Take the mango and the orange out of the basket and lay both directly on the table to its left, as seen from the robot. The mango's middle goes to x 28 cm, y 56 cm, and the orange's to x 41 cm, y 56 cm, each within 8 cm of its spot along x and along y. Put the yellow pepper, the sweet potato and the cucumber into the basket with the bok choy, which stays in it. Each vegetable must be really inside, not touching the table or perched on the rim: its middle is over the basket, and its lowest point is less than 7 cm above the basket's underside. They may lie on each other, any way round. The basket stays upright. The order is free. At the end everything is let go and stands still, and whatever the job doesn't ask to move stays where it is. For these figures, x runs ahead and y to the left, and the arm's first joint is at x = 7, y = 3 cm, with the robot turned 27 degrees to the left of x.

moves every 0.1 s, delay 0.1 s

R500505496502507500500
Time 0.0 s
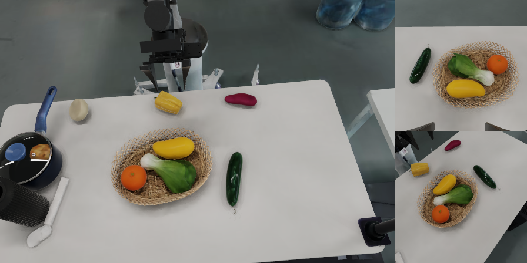C562 R475663370504571430400500494073

R501511493504514500500
R501520487507526498500
R500532482511535497500
R498540480513543496500
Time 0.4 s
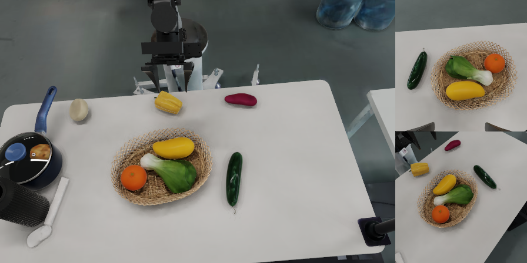C562 R476664368496573431400501506073

R496541480512548496500
R496538478510550495500
R497536477507551494500
R499536475505551493500
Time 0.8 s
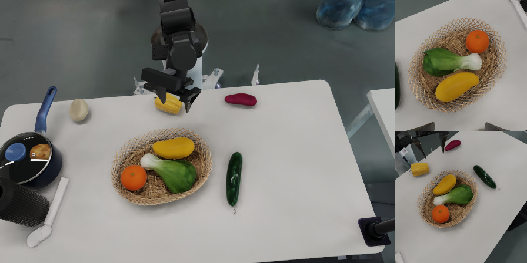C562 R477676363473583452412499547073

R502537476504551492500
R503537475502550491500
R505537476500548491500
R504534478499542492500
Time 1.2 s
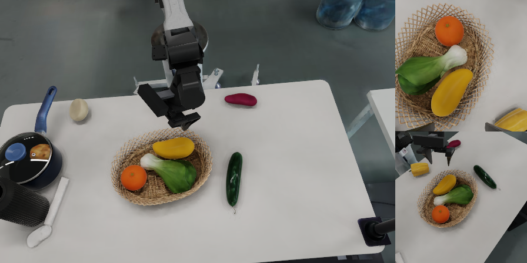C562 R478685357461589475444499583073

R503531482499537493500
R501526486499530494500
R500524490500524495500
R500520495501516496500
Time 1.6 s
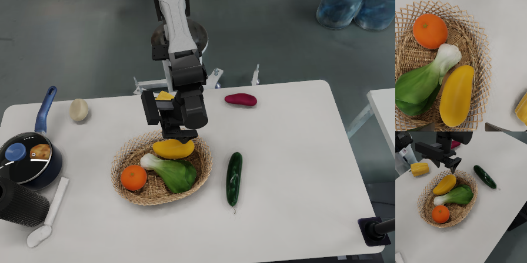C562 R480691351460591486474503596073

R500517499503510497500
R499516501504506498500
R499516502504504499500
R498517502505503499500
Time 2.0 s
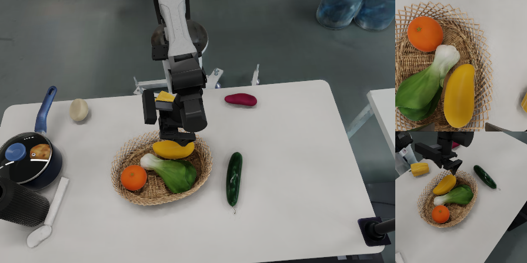C562 R480691350461591487483506598073

R498517503505502499500
R498515503505502500500
R499509503503501500500
R500504502
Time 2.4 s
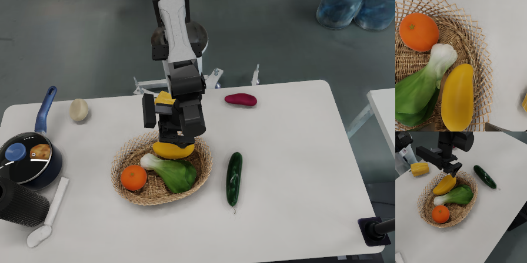C562 R480695350461592491485503599073

hold
hold
R495511495502500500500
R490521490504500500500
R485532489504500500500
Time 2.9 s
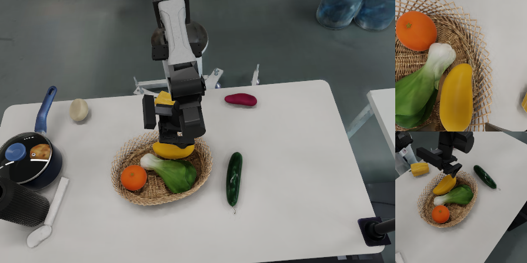C562 R479697350461592493486501599073

R482536491503499500500
R485528498502497500500
R488526507504496501500
R495518506504496501500
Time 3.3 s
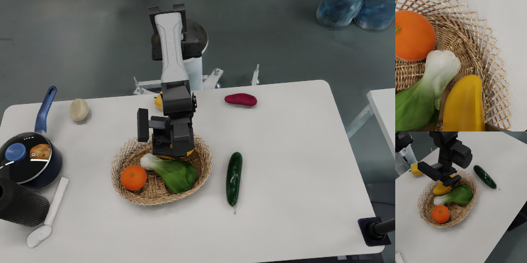C562 R474706346462592494489502599073

R499509502503497500500
R500504500502497500500
R500504500502497500500
R500504500502497500500
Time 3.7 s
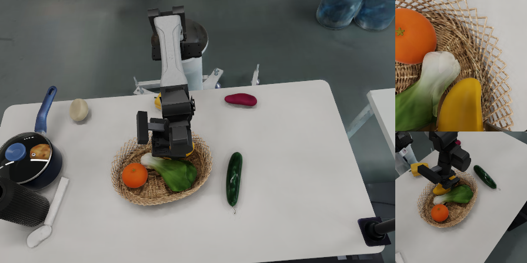C562 R473709347462592495488500599073

R500503500502498500500
R500503500
R500503499
R500503499
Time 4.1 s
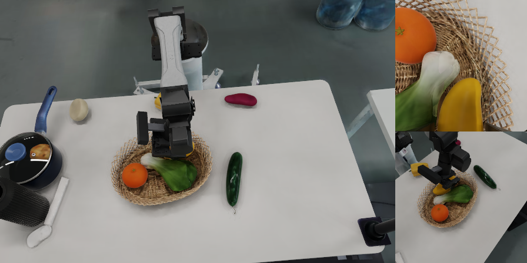C562 R473709347461592496487499599073

R500503500
R500502501501499500471
R500502501501499500471
R500501501500499500484
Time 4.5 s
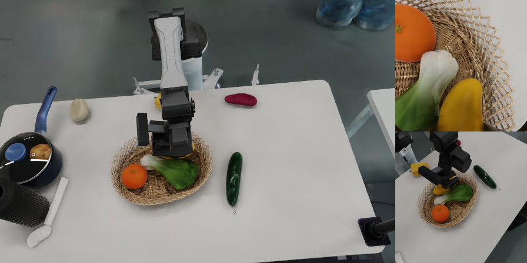C562 R473709346462592496486499599060

R500501500500500500487
R500501501500500500487
R500501500500500500487
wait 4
R502488504498500500490
R504476507497500500490
R510453513494499500490
R516431517490498499490
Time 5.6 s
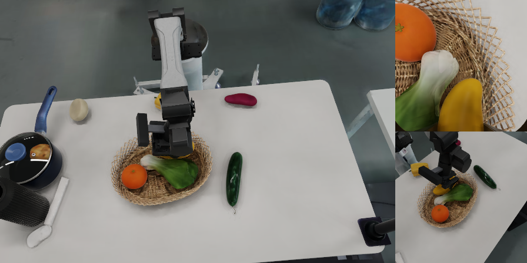C562 R473709347461592497485497599058

R534419516486486499490
R552419513484476498490
R565445514490465499490
R567471514496458501490
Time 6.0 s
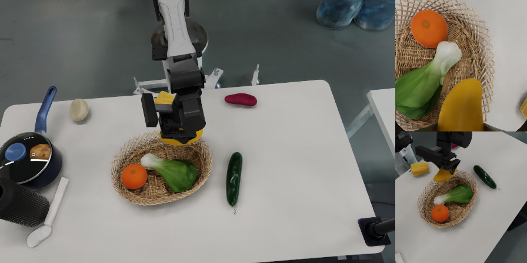C562 R483691351464592483470506595058

R565490514499455503490
R563496515501454504490
R563494515500453504490
R563495513499452504490
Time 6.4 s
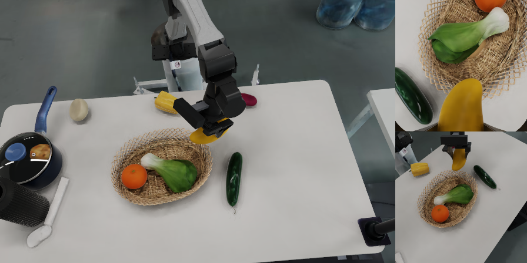C562 R506691353476591468431507572058

R563499514500452505490
R562504514501452506490
R563508512500452506490
R566505508498451505490
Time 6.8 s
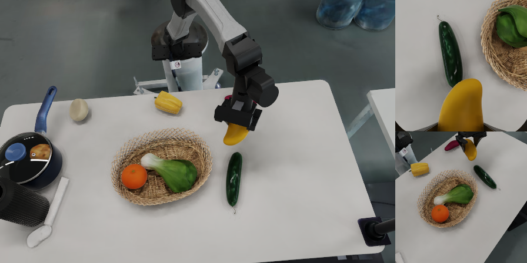C562 R526694356491591460405505531058

R568497506496451503490
R569493505495451502490
R568501505495454501490
R567510506495457501490
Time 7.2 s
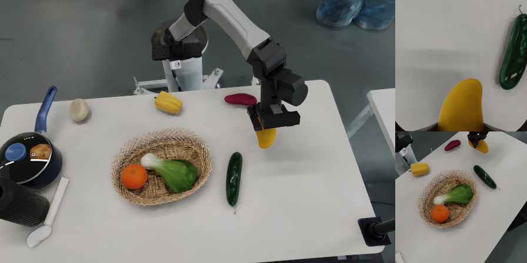C562 R547699358508591460402501483058

R553520507496469501490
R541525507497479500490
R526518505497489500490
R518511503497495499490
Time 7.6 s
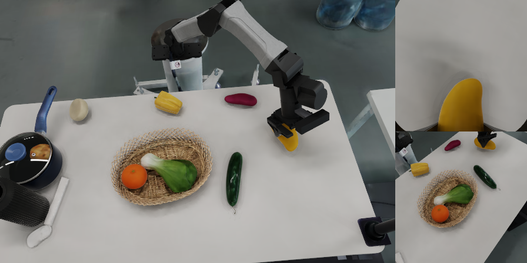C562 R563710359520591463412500453058

R510502503498498500490
R506501505
R503500505
R504500506
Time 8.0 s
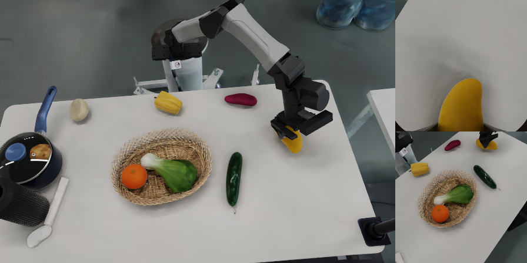C562 R566711358522589461413500451058

R504500506
R504500505
R504500505
R503500504
R502500501
hold
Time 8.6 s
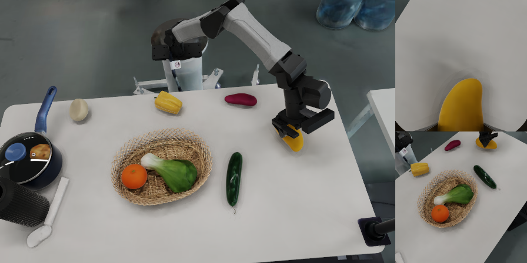C562 R567711360522590462413500450058

hold
R500500500500500500517
R500499500500500500517
R500500500500500500514
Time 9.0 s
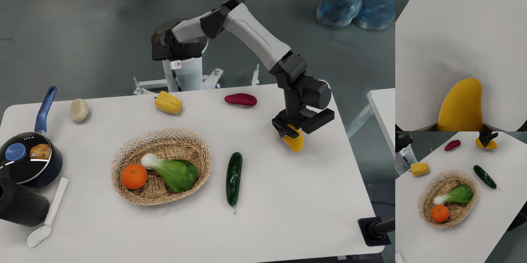C562 R567712360521590462413499450068

R501496499
R501492497
R501492497
R499478500
R497465503
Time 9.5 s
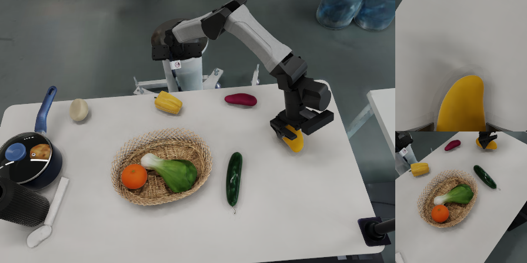C562 R567713361520591463414499450075

R490446503497501497500
R484430500495503495500
R464430491494507494500
R447436481492510493500
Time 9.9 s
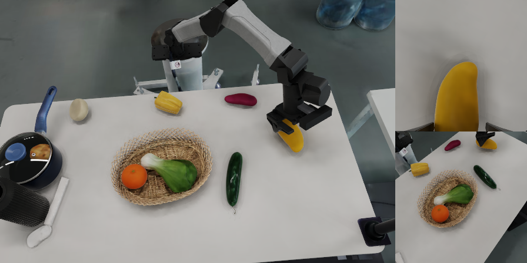C562 R562706364517593467414497450075

R425457474494514495500
R413480473498515498500
R413495478500514500500
R417498482500513501500
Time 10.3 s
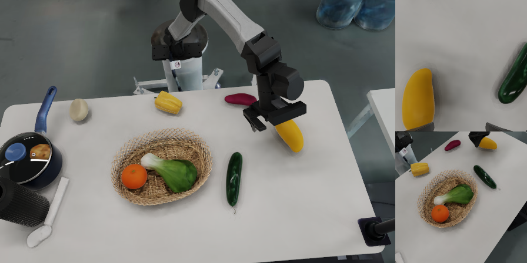C562 R540694355515590458406499465075

R420493483499512500500
R421487482498511499500
R419486481497511498500
R419487482497511498500
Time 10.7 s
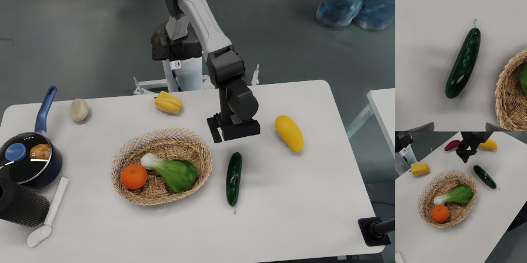C562 R513696347506591458402498482075

R420489483498511499500
R422491484498510499500
R423491483498510499500
R423491480497510500500
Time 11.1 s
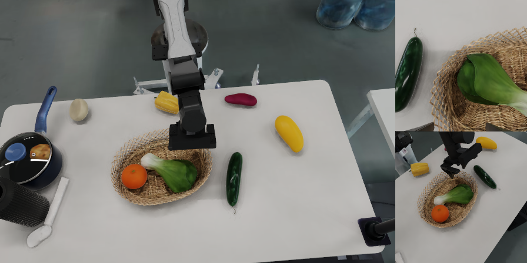C562 R486696340499590457400499498075

R425491477497510500500
R427498478499510500500
R439504483501508500500
R449504486501506499500
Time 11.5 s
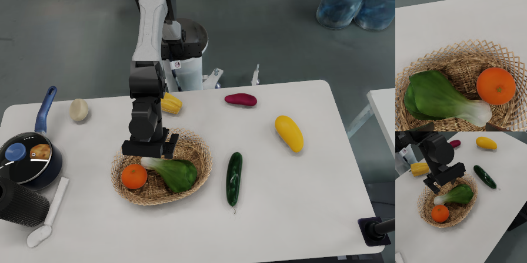C562 R460693333492589455401498514075

R463502489500504499500
R470500489499503499500
R481499494
R490500497
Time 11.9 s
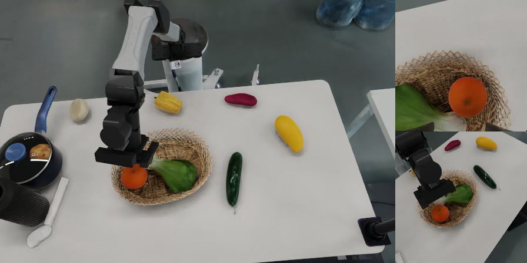C562 R448693329490589456402499520075

R496501499
R497501499
R497502500
R497502500
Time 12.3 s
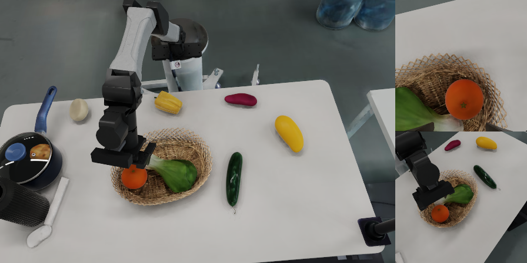C562 R447693329490589456402499521075

R497502500
R497501500
R497500500
hold
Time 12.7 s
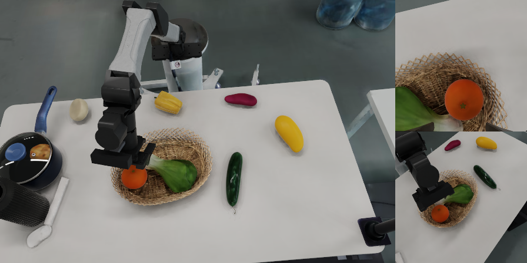C562 R446694329491590456402499520075

hold
hold
hold
R495510493
R490520485499500501500
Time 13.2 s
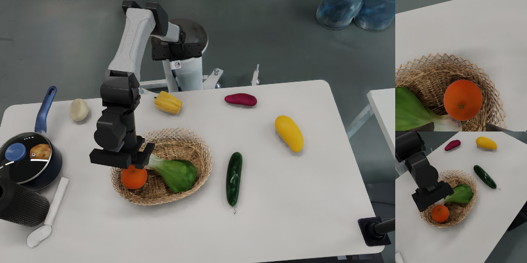C562 R446694328490589456402499520075

R490526484
R493526487
R497514492
R499502493
